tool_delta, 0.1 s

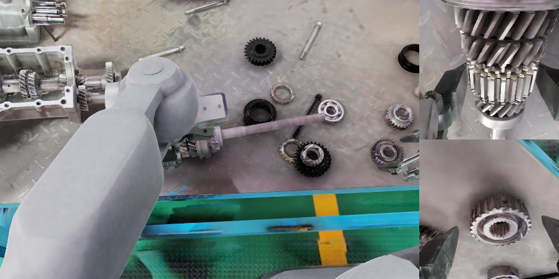R 356 689 290, -31 91 28, -67 0 -74, 78. L -75 681 305, -5 96 26, 16 26 -95, 56. Camera 710, 0 91 42, 100 0 0

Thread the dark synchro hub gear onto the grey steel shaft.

R499499506500500500501 L500500500500500500460
